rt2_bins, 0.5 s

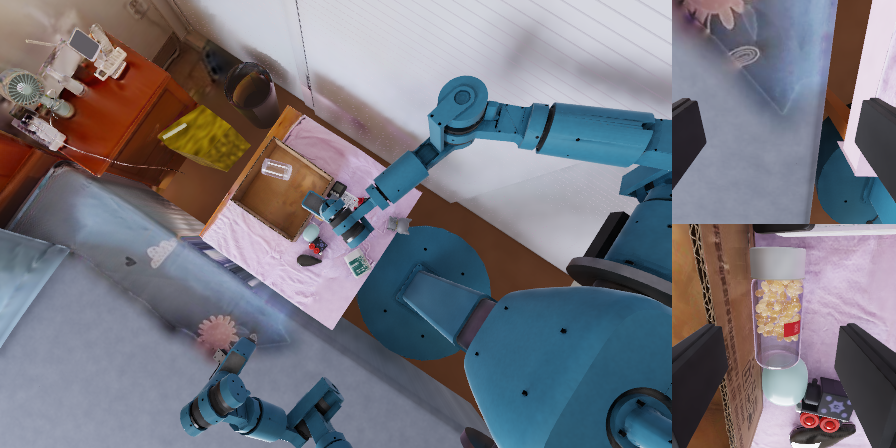R 505 -27 97, 12 1 -99, -99 -3 -12, 52. L 467 427 188, 2 0 -100, 3 -100 0, 72. Camera 429 21 1052, 3 -4 -100, -83 -56 0

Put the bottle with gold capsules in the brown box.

0 127 128 119 128 129 128 76 128 128 128 128 128 128 0
